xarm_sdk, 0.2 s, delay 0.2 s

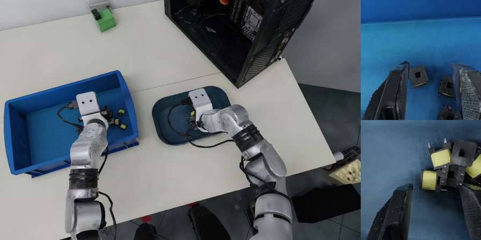R 386 -130 22, 41 16 -90, 13 -99 -12, 34. L 480 155 63, 78 1 -63, 1 -100 -1, 33. Camera 118 -9 761, 35 -9 -93, -25 -97 0
right.set_servo_cartesian([385.8, -130.1, 22.3, -172.5, -25.3, 4.0])
right.set_gripper_position(357)
left.set_servo_cartesian([480.5, 155.2, 62.6, -179.4, -51.2, 0.2])
left.set_gripper_position(341)

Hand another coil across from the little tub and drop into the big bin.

right.set_servo_cartesian([389.5, -128.9, 19.6, -172.9, -25.4, 4.4])
right.set_gripper_position(365)
left.set_servo_cartesian([480.6, 154.9, 62.8, -179.4, -51.2, 0.3])
left.set_gripper_position(346)
